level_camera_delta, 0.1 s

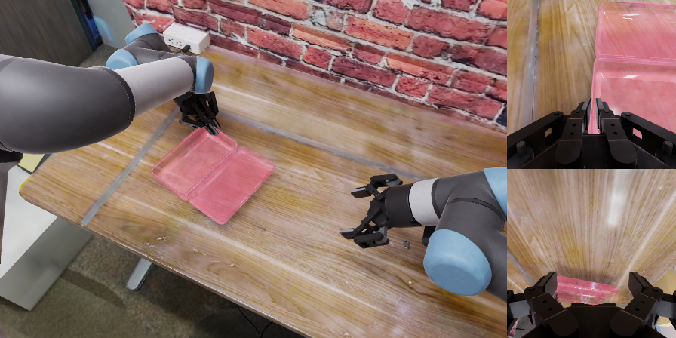R 196 658 347, -56 77 30, -37 8 -92, 85. L -108 749 654, 57 72 -40, -57 0 -82, 8. Camera 793, 0 82 57, 100 0 0

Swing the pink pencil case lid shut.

R498503501500502501500 L506499498500500500492
